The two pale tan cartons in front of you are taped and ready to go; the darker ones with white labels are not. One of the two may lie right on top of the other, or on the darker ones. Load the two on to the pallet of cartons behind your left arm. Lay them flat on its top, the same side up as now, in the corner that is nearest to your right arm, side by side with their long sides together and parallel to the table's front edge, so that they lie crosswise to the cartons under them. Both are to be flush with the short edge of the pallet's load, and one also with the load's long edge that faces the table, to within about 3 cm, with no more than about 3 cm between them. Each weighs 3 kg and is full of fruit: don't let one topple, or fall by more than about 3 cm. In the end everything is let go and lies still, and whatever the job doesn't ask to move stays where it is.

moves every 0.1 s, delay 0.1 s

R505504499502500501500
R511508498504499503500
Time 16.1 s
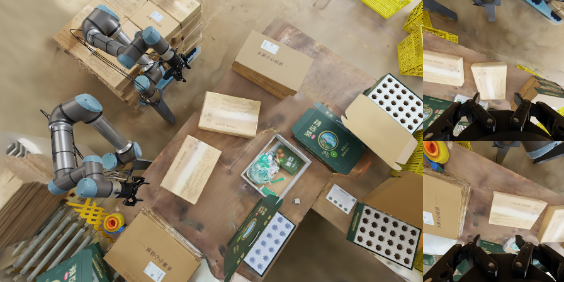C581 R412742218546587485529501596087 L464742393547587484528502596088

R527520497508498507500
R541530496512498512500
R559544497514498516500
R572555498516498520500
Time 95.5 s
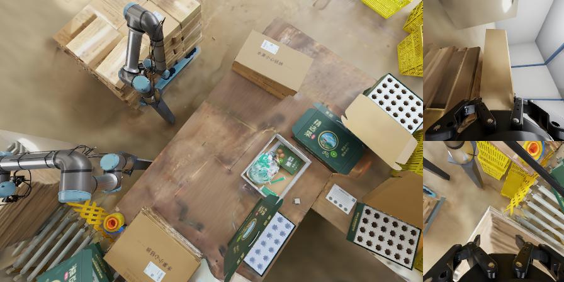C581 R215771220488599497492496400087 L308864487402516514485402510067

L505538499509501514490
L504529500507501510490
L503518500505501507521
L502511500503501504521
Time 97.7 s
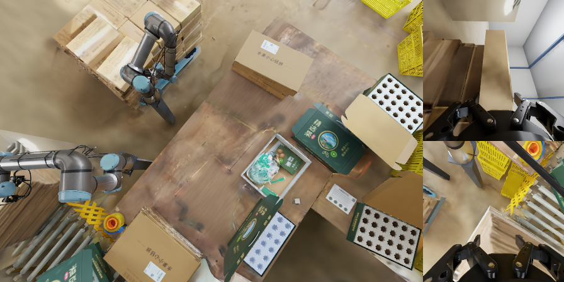C581 R215771220488599497492496400087 L314877486401500515500400499087

L555502487502496496500
L551504481506489486500
L548507477509482477500
L539510474512475467500
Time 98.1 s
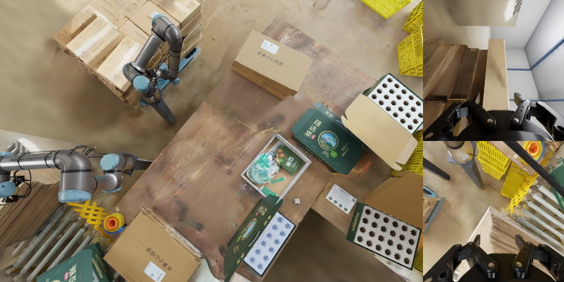C581 R215771220488599497492496400087 L326877483401504512496400497087

L531511473514470460500
L521512476515468455500
L513511480516466453500
L507509484517467452500
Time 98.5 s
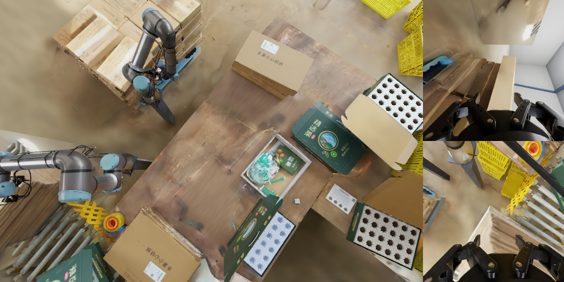C581 R215771220488599497492496400087 L334880476408538488464409479087

L503507487518467452500
L502503488520468452500
L501499489521468452500
L498494491524469452500
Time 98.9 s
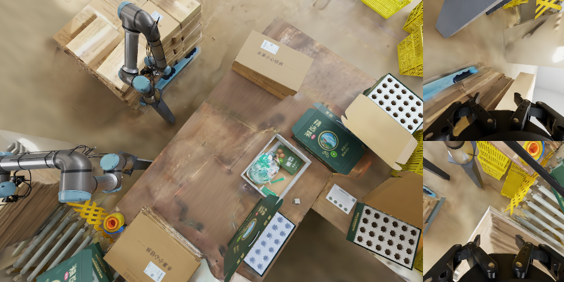C581 R215771220488599497492496400087 L335882473432569475443430457087

L495491493525470453500
L486489501527472456500
L477488508529474459500
L467489516527479467500
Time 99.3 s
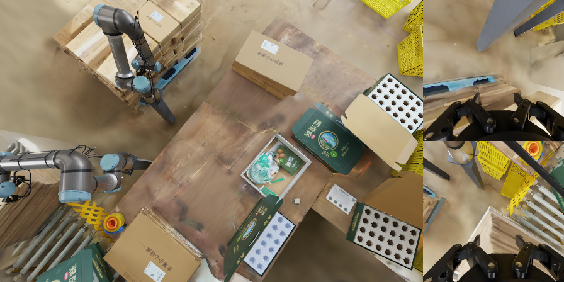C581 R215771220488599497492496400087 L334881471476595481437470428087

L459490522524483474500
L458492523518489483500
L460495524512493490500
L465496520507497495500
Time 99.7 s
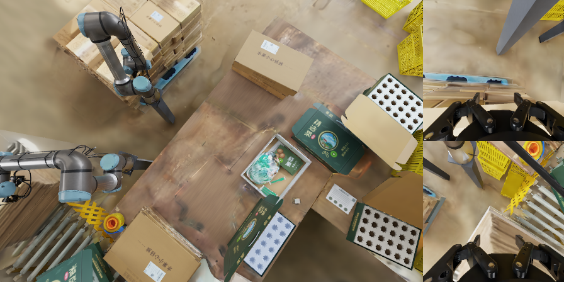C581 R215771220488599497492496400087 L326879475497600496443495418087

L469497516503499498500
L471497513
L470496512500502500500
L464495514500503500500
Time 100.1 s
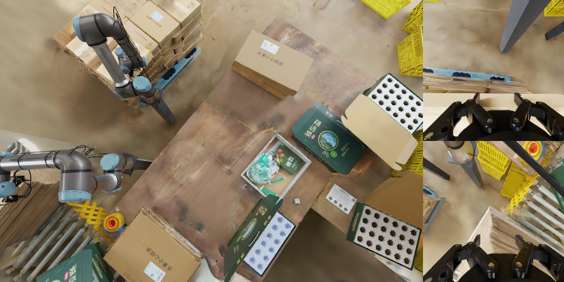C581 R215771220488599497492496400087 L318878480501600500444500417087

L460495516501504500500
L457495517501504500500
L456496518501505500500
L459497516500504501500
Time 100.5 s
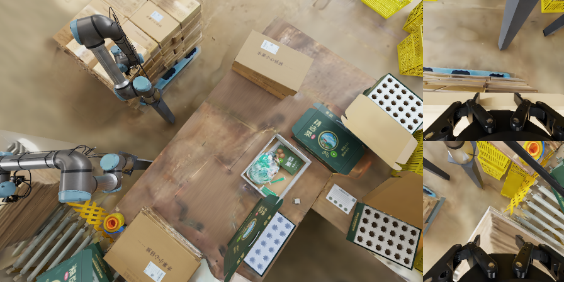C581 R215771220488599497492496400087 L310877483501600500442500419087

L463498514500504501500
L471498511
L478499508
L488499503
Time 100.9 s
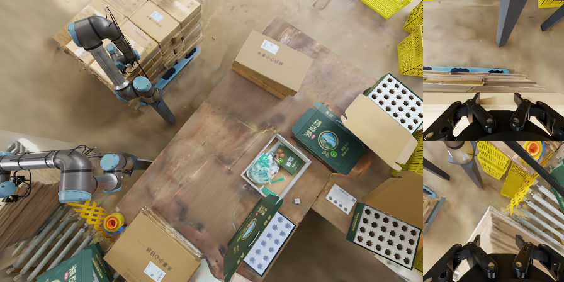C581 R215771220488599497492496400087 L302877486501600500439500421087

L496499499
L506498492
L514497487
L518483484
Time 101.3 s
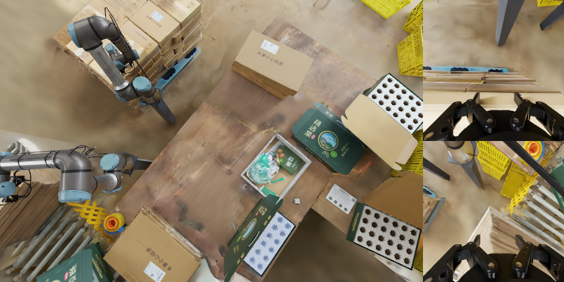C581 R215771220488599497492496400087 L301877486500600500438500421087

L519470484
L514445488
L509426491
L505410494
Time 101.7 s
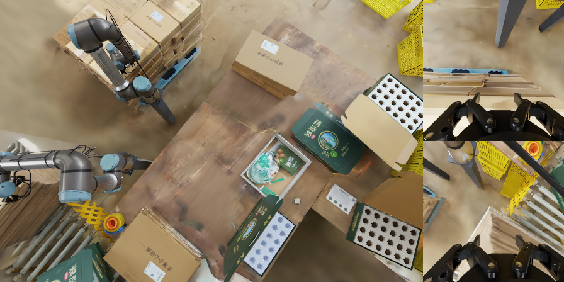C581 R215771220488599497492496400087 L305870483500600500438500421087

L503401496
L501397498
L500397498
L500412498
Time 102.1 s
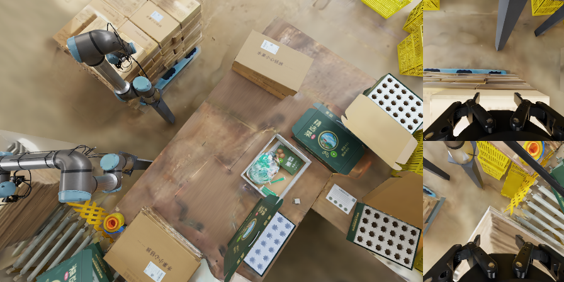C581 R215771220488599497492496400087 L306848482500600500438500421087

L500428498
L500452498
L500470499
L500484499
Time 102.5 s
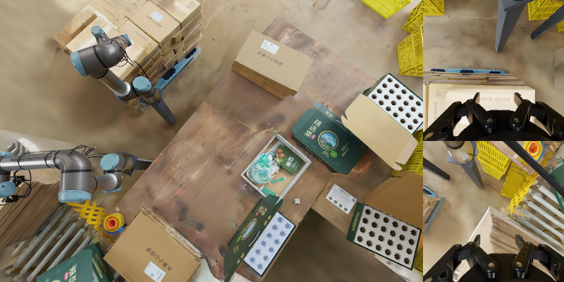C581 R215771220488599497492496400087 L306830482500600500438500421087

L499492500
L499496500
L499498500
hold
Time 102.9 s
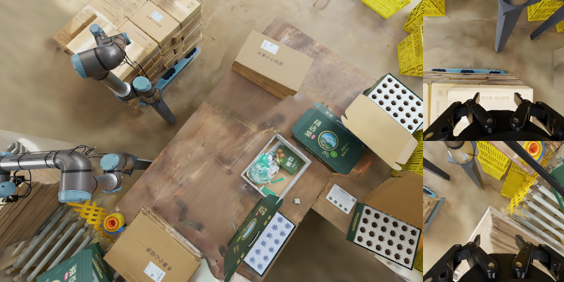C581 R215771220488599497492496400087 L306827482500600500438500421087

hold
hold
hold
hold
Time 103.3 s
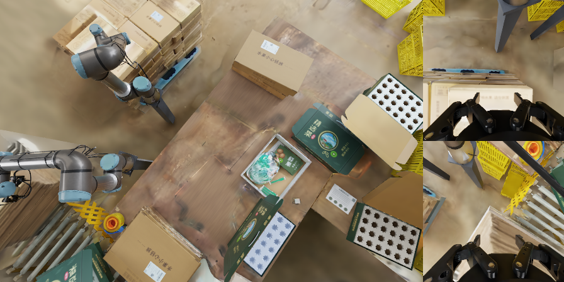C581 R215771220488599497492496400087 L306827482500600500438500421087

hold
hold
hold
hold
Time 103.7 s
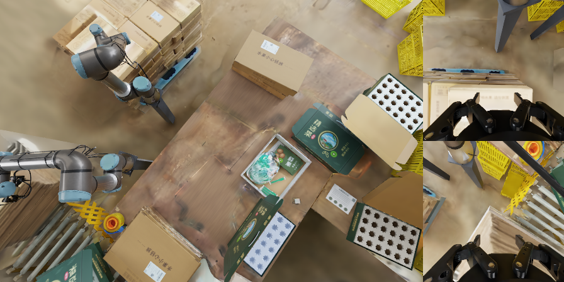C581 R215771220488599497492496400087 L306827482500600500439500421087

hold
hold
hold
hold
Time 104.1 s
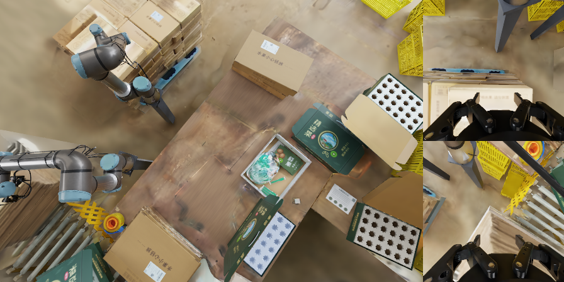C581 R215771220488599497492496400087 L306827482500600500439500421087

done
